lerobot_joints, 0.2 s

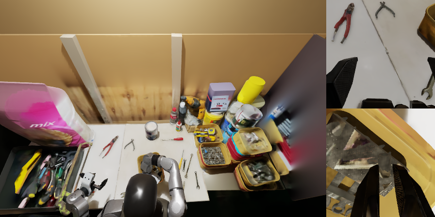R joints -103 -11 101 26 -33 -67 33, 191 16 59, -17 -6 -98, -80 59 10, 14. L joints 23 39 73 -46 -19 72 -79, 160 291 187, 76 -27 -59, -31 -95 4, 82. Camera -50 -61 1051, 66 0 -75, 3 -100 2
{"right_j1.pos": -103.1, "right_j2.pos": -10.6, "right_j3.pos": 101.1, "right_j4.pos": 26.1, "right_j5.pos": -32.6, "right_j6.pos": -67.4, "right_j7.pos": 33.1, "right_grip.pos": 17, "left_j1.pos": 22.7, "left_j2.pos": 38.7, "left_j3.pos": 73.3, "left_j4.pos": -46.0, "left_j5.pos": -18.6, "left_j6.pos": 71.5, "left_j7.pos": -79.2, "left_grip.pos": 100}

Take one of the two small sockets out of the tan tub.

{"right_j1.pos": -114.1, "right_j2.pos": -13.2, "right_j3.pos": 103.6, "right_j4.pos": 19.1, "right_j5.pos": -16.3, "right_j6.pos": -65.6, "right_j7.pos": 42.8, "right_grip.pos": 0, "left_j1.pos": 22.7, "left_j2.pos": 38.7, "left_j3.pos": 73.3, "left_j4.pos": -46.0, "left_j5.pos": -18.6, "left_j6.pos": 71.5, "left_j7.pos": -79.2, "left_grip.pos": 100}
